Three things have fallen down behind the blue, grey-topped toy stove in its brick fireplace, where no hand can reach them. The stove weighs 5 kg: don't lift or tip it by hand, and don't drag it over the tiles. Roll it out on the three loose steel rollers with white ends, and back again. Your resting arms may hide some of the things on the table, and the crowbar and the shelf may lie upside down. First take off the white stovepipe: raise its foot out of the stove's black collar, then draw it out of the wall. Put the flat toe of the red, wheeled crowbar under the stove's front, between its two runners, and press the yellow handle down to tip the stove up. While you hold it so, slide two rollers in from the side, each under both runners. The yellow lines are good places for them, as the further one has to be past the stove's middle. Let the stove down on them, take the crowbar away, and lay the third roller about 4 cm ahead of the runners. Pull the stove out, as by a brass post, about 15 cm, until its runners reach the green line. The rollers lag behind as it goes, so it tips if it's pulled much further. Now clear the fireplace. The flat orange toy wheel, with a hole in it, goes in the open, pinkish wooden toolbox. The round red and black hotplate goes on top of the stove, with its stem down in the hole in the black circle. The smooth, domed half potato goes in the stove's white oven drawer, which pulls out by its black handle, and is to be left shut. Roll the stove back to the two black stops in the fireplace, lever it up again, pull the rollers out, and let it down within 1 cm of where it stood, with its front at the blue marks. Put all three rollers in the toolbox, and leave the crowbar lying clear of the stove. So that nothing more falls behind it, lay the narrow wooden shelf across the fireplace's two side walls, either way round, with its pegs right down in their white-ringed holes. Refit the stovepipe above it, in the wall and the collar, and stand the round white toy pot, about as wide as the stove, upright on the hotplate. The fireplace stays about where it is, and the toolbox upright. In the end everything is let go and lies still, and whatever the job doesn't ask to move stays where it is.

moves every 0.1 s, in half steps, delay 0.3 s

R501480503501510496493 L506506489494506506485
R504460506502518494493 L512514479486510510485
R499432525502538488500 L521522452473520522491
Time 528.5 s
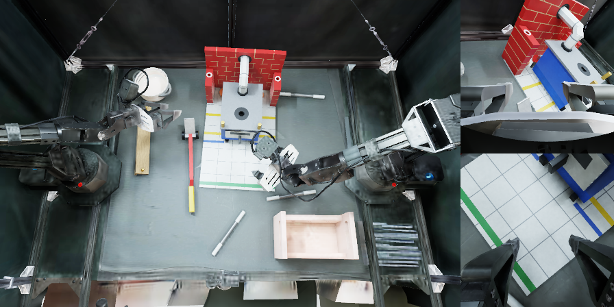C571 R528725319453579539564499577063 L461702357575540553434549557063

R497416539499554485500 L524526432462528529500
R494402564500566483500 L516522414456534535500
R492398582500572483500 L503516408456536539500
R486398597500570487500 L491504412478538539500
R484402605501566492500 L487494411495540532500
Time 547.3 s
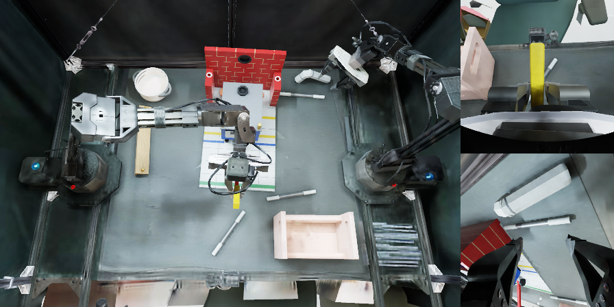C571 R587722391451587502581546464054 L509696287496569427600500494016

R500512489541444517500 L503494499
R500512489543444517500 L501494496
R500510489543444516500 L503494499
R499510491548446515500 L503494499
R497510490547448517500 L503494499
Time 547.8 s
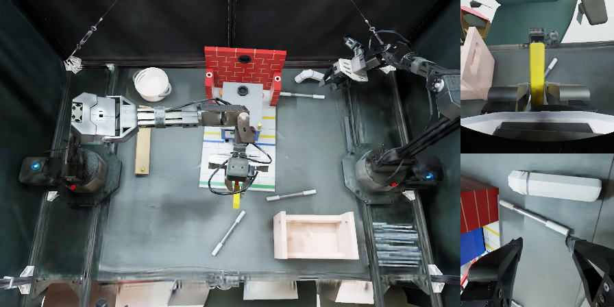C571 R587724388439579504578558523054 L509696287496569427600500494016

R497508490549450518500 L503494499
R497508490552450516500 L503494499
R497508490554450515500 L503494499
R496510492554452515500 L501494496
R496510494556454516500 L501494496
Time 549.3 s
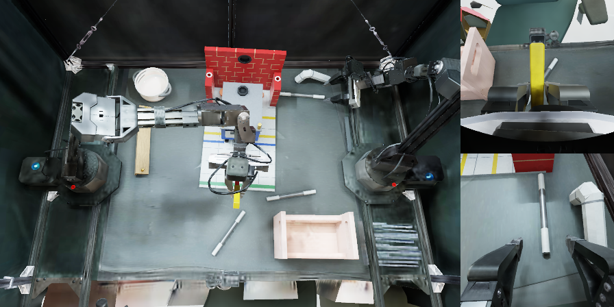C571 R587729385418557507509501600054 L509696287496568427600500494016

L501494498
L501494498
L501492498
L501496498
L501496498
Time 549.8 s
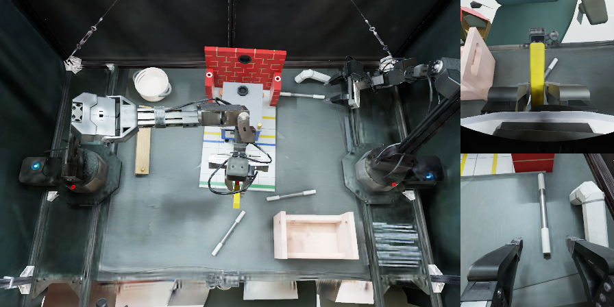C571 R586729385418556507510501599054 L509696287496568427600499494016

L501494498
L501494498
L501494498
L501494498
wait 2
R498508506501498498483 L504492512499500497490
R495518509503498499483 L507490522497500497490
R493526513503498497490 L507490539494500498490
R495530515 L508494548
R495530513 L508498554496498501490
R498528512 L507496551494500500490
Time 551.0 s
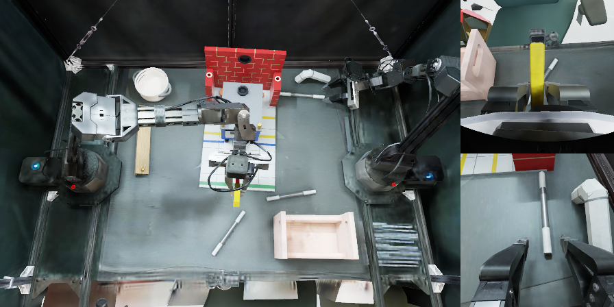C571 R586732385418557507509502600039 L509695290496567426600498494016

R499518510 L503510522507500498490
R500512511 L498520493518500496490
R500506511 L497534471529502497490
R502506507 L495540460530504498490
R502506507 L492546463533504497490
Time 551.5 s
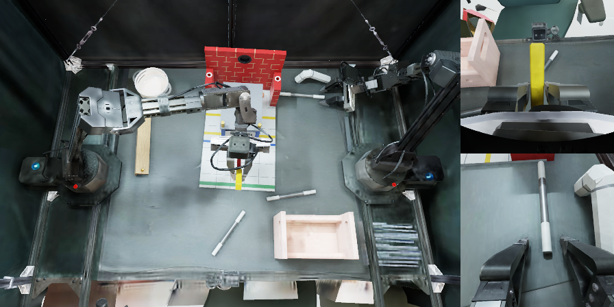C571 R585736386418557507509502600039 L511696299498567426600498495016

R502506507 L493548468533504497490
R502506507 L493554472535504498490
R504504508 L494562470536504500490
R502506507 L494566475536504500490
R500506506 L495568479536504500490
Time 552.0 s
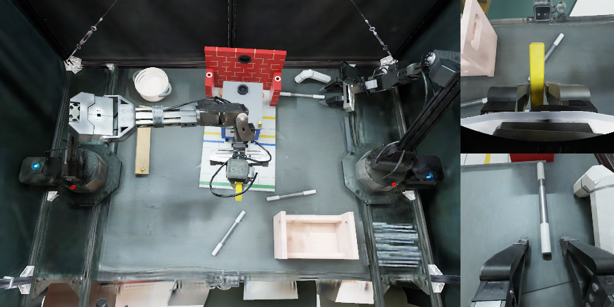C571 R585736386417556507509502600039 L511702294500581441600497497016

R502506507 L495576485535504502490
R502506507 L494580492535504502490
R504506508 L494582498535504502490
R502506507 L495582502535504502490
R502506507 L495578509533504501490
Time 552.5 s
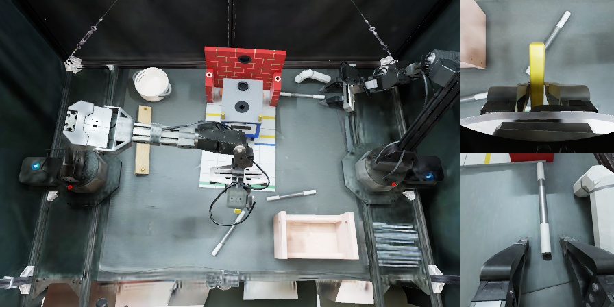C571 R585736386417556507510502600039 L510714289501593463600497496016

R502504507 L495578513533504501490
R502504507 L495572513531504503490
R502506507 L496566516529504502490
R504506508 L496554516523502502490
R502504507 L495544513516502502490
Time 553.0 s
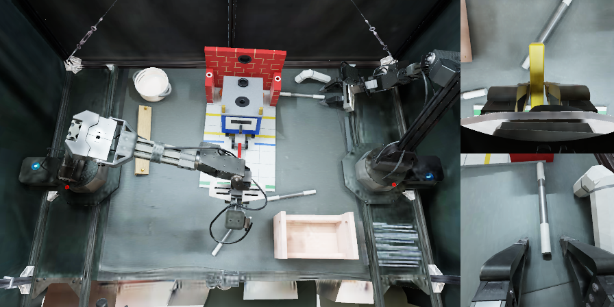C571 R585736386417556507510502600039 L510725288502599484600497494016

R504504508 L495534513509502503490
R502506505 L496526511508502503490
R504506508 L496524511506502502490
R502506507 L496522511506502502490
R502504507 L494522511505502504490
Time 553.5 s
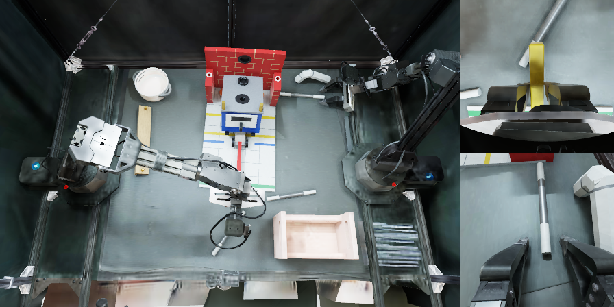C571 R585736386417556507510502600039 L510729288502600492600497494016

R502504507 L497522509
R502506507 L496522511
R504506508 L494520511
R502506507 L497520509
R504506508 L497520509
R502506507 L495520509
R502506507 L494520511
R502504507 L496520511
R502504507 L497522509
R502506507 L495520509
R504508508503498497461 L494528511
R502508507503498497461 L497534509
R505508510504500495475 L497540509
R504508508502500494490 L497546509
R505508510502500494490 L497542509
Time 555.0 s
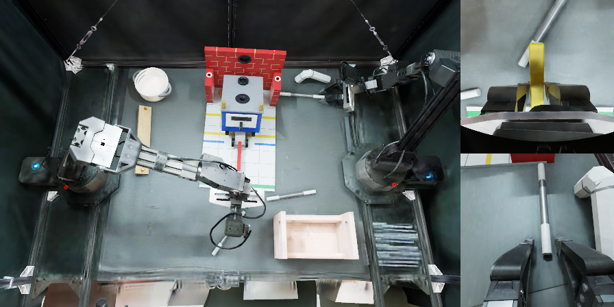C571 R585736386417555506509502600011 L510730289502600493600497494016

R505508510502500494489 L497536509
R504508508 L495528507
R504510508 L495526509
R505508510502500494490 L495524509
R505508510 L495524509
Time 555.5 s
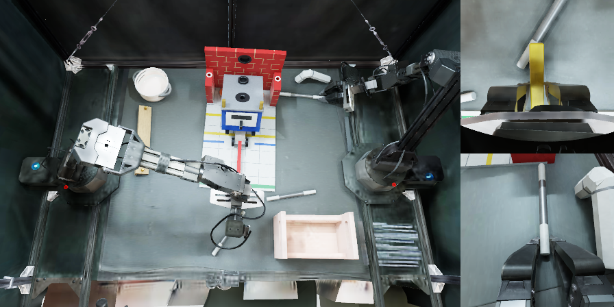C571 R585736386417555506509502600011 L511734289502600493600498494016

R504508508 L495522509
R505508510 L495522509
R505508510 L495522509
R506510508502500494490 L495522509
R504508508 L495522509
R506508508 L495522509
R505508510 L495522509
R506508508 L497522509
R506508508 L497522509
R506508508 L494522511
R506508508 L495522509
R506492508 L495522509
R506476508504500495490 L495522509
R507452511506500496490 L495522509
R503434510505500498490 L495522509
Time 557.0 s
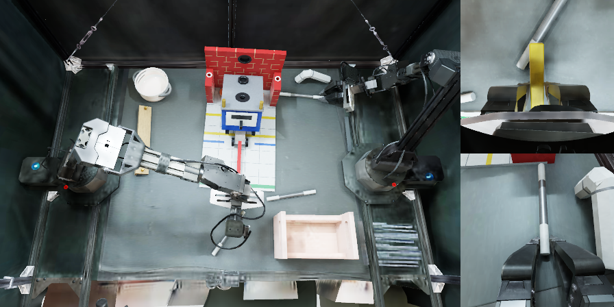C571 R585736386417556506509502600011 L511734289502600493600497494016

R508436471511486500490 L495522509
R513446435515470499490 L495522509
R493460402515466499490 L495522509
R469466391513468498490 L495522509
R448474401501494498490 L495522509
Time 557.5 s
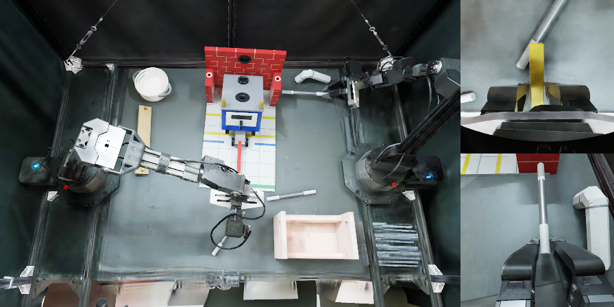C571 R586727381418557502500497600011 L511734289502600493600497494016

R441478415488518498490 L497520509
R447504445484530498490 L495522509
R456526469485526499490 L495522509
R464534489489516500490 L495522509
R469530497496508501490 L495522509
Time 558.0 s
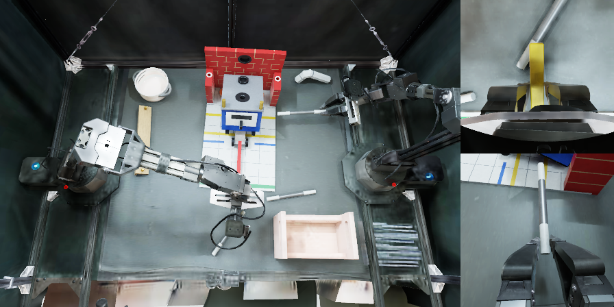C571 R578722363419558499496497600011 L511734289502600493600497494016

R480520503 L497520509
R487514502 L495522509
R493506502 L495522509
R496502501 L495522509
L497522509
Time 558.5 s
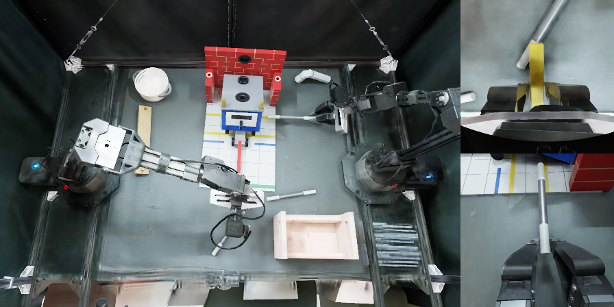C571 R572727361419558504506501600011 L511734289502600493600497494016

L497520509
L495522509
L495522509
L495520509
L494522511
L495522509
L494522511
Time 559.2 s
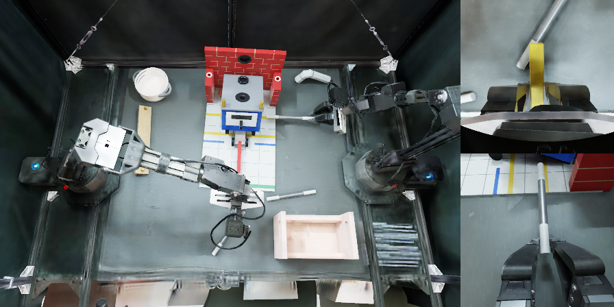C571 R571728361419558504506502600011 L511734289502600493600497494016

L495522509
L495522509
L495522509
L497520509
L495522509
L495522509
R495506502 L495522509
R488514504501500498490 L495522509
R480518508501500496490 L495522509
R478520513 L495522509
R476520515504502495490 L495520509
R475516517 L495522509
R462508516 L495522509
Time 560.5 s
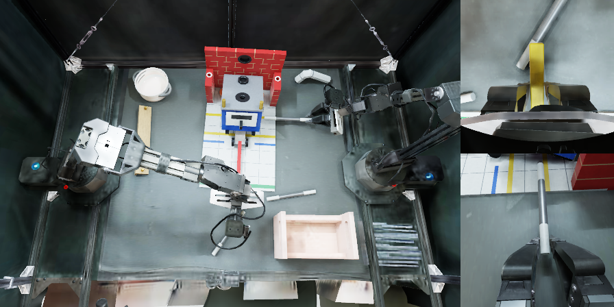C571 R569731360420560503506503600011 L511734289502600493600497494016

R450504514 L495522509
R440498514 L495522509
R434498512 L495522509
R431496514 L494522511
R431494515 L494522511
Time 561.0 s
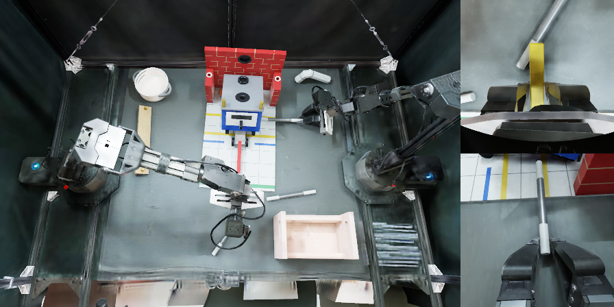C571 R560734362421561504507502600011 L511734289502600493600497494016

R431494515 L495520509
R428494517 L497520509
R429498515 L495522509
R431500515503500503490 L495522509
R440500514504500506490 L495522509
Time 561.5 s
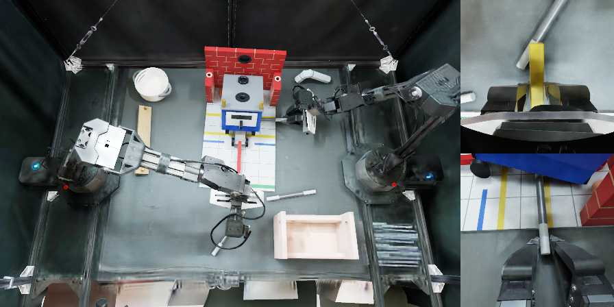C571 R546735363422562504506501600011 L511734289502600493600497494016

R450500514504500506490 L495522509
R464502511 L495522509
R475502506 L495520509
R488502504 L495520509
R492502504 L495522509
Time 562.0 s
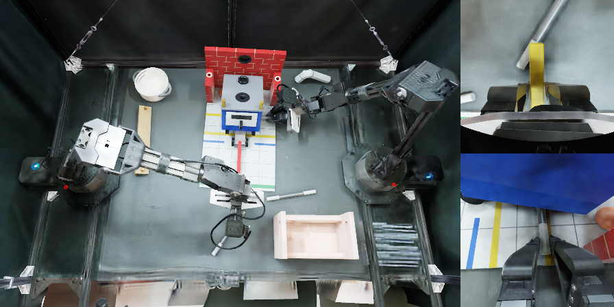C571 R536735364420559505507501600011 L511734289502600493600497494016

R495502502 L495522509
R496502501 L495522509
R497502503 L497520509
R497500503 L495520507
R497500503 L495522509
R497502501 L495520509
R499502504 L495522509
R497502503 L497518509
R497502503 L495520509
R497502503 L495520509
R497502503 L495522509
R497500503502498501516 L495522509
R499502504503498499516 L495522509
R497502503503498499513 L495522509
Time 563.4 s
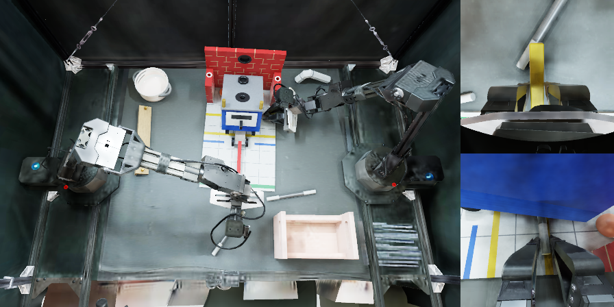C571 R534735365419559505507501600011 L511734289502600493600497494016

L495522509
L495522509
L495520509
L495522509
L495522509
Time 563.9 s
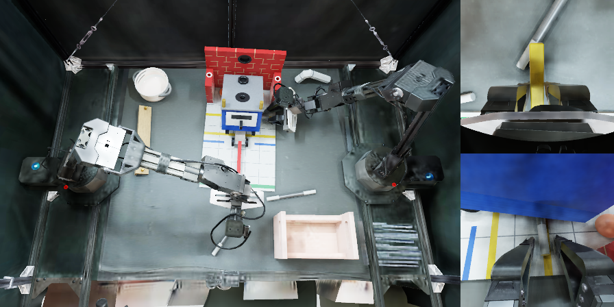C571 R533735365419559506508501600025 L511734289502600493600497494016

L495522509
L495522509
L495522509
R508490501 L495522509
R520476499 L495522509
R530456498 L495520509
R537440503 L495522509
R535434485505500491500 L495522509
R531434460504496482500 L495522509
R524446440506492477500 L495522509
R517460428509488476500 L495520509
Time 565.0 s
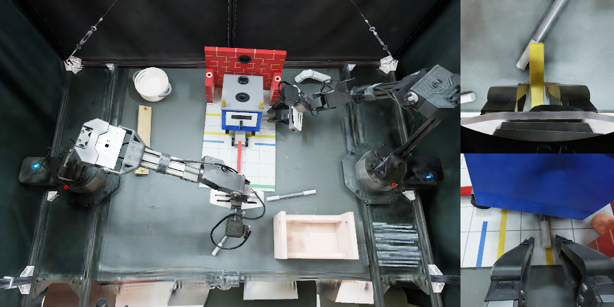C571 R538729363420560504506501600025 L511734289502600493600497494016

R513474428509486476500 L495520509
R513478435510488478500 L495520509
R513482441509490480500 L495520509
R510482442509490480500 L495518509
R513484441507490479500 L495518509
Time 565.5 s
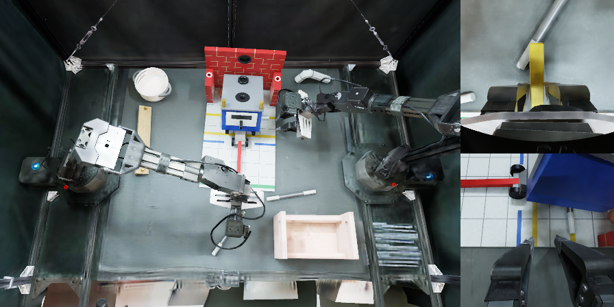C571 R543720347434575500501501600025 L511735289502600493600498494016

R512482438509488480500 L495514509
R518484432507486479500 L495514509
R519482424507484479500 L495514509
R530486417506486477500 L495516507
R537488409507486475500 L495514509
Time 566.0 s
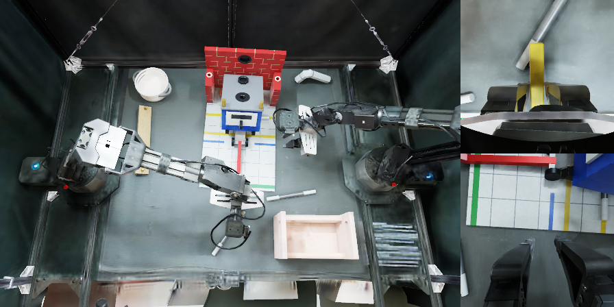C571 R548720332449586497495500600025 L511735289502600493600498494016

R550494409506486477500 L495514507
R560500411506486479500 L495512507
R566512424503490486500 L495514507
R569520431503494492500 L495512507
R559530449 L495512507
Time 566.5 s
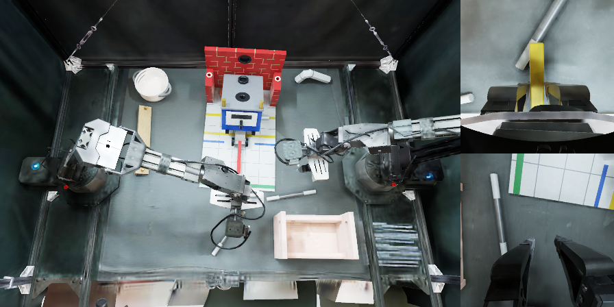C571 R558720312469595496486500599025 L510735289502600494600498494016

R548536460 L495514507
R531540479 L495512507
R519542490502498501500 L495512507
R508532496 L495512507
R501520498 L495512507
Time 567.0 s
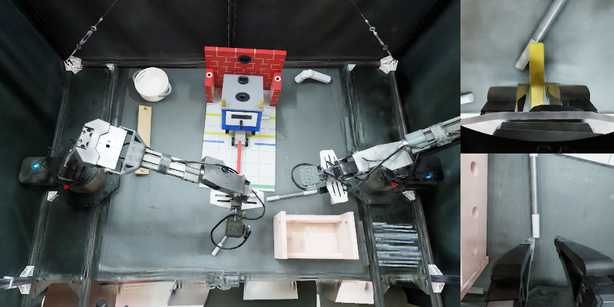C571 R572727300473596496484500599025 L510735289502600494600498494016

R498510499 L495512507
R496504501 L495512507
L495512507
L495512507
R496500501 L495512507
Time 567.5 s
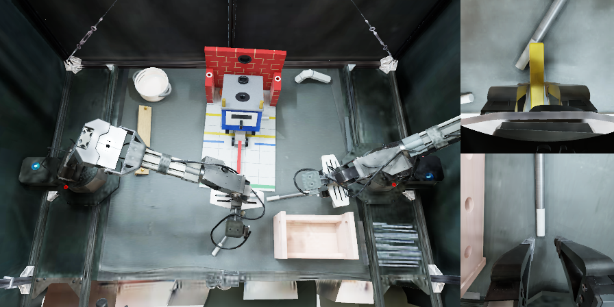C571 R573731300473596496483499599025 L510735289502600494600498494016

R496500501 L495512507
L495510507
L495510507
L495512507
L497510508
L495512507
L497510508
L495514507
L495514509
L495512509
L495512507
L497510508
L495512507
R496508499501502503513 L495512507
R492516497501502504513 L495512507
R493524495501500504507 L495512507
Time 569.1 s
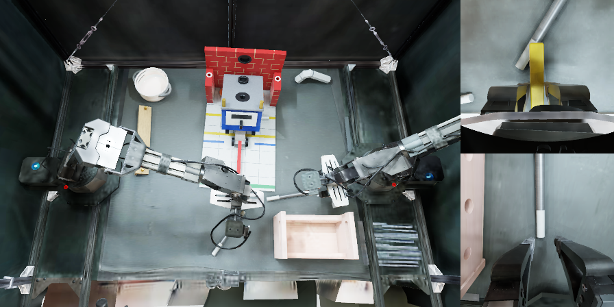C571 R573731300473596496483499599025 L510735289502600494600498494016

R494530494499498504500 L495514507
R496530494 L495514507
R499528496 L495512507
R501520498 L495512507
R503512499 L495514507
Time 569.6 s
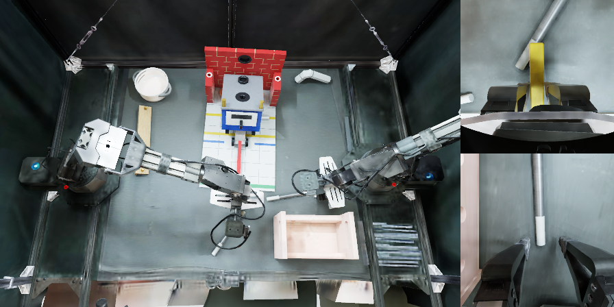C571 R571736299470595497485499599037 L510735289502600494600498494016

R503506499 L495510507
R504506499 L495512507
R506506500 L495512507
R508508501 L495514507
R508508503 L495510507
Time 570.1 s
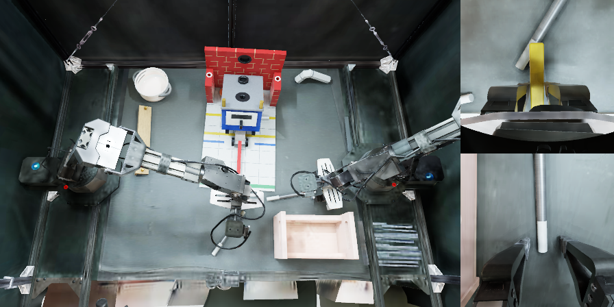C571 R570738299468595496485499599037 L510735289502600494600498494016

R506506500 L495512507
R508506501 L497510508
R508506501 L497512508
R508506501 L495512507
R508506501 L495512507
R506506500 L495512507
R508506501 L495512507
R508506501 L495512507
R508508501501500498463 L495512507
R508510501501500498463 L495512507
R508508503503498497476 L495510507
R509510505503498497490 L495512507
R511512506504498495490 L494514506
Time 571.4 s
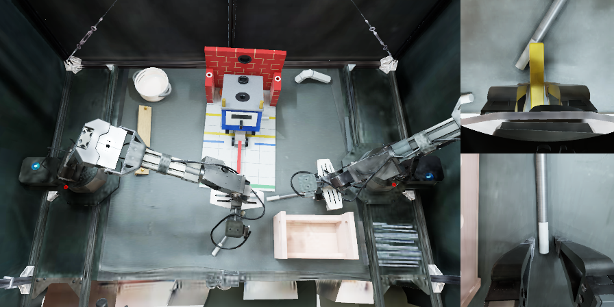C571 R570738298467594495485500599011 L510735289502600494600498494016

R511512506502498494490 L497510508
R509510503 L495512507
R511510506 L495510507
R511510506 L495514507
R511512506 L495510507
